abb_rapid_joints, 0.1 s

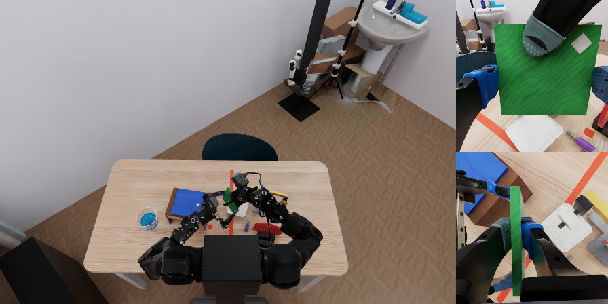R joints 47 37 -53 103 63 -16 -52, 323 -3 238, 38 53 -76, 58 -78 -25, 8. L joints -19 -34 48 80 -23 -19 -28, 307 8 209, 58 -82 -1, -81 -58 -7, 89. Camera -180 -2 1279, 57 1 -82, 1 -100 -1
T_ROB_R: MoveAbsJ [46.9,36.8,-52.7,102.5,62.9,-15.7,-51.9], vmax, fine, tool0;
T_ROB_R: g_MoveTo 7.9;
T_ROB_L: MoveAbsJ [-18.8,-33.9,48.2,80.0,-23.4,-18.8,-27.6], vmax, fine, tool0;
T_ROB_L: g_MoveTo 88.7;

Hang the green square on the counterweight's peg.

T_ROB_R: MoveAbsJ [47.1,36.8,-52.7,102.4,62.6,-15.7,-52.5], vmax, fine, tool0;
T_ROB_R: g_MoveTo 0.0;
T_ROB_L: MoveAbsJ [-18.8,-34.0,48.1,80.4,-23.6,-18.7,-27.4], vmax, fine, tool0;
T_ROB_L: g_MoveTo 95.4;
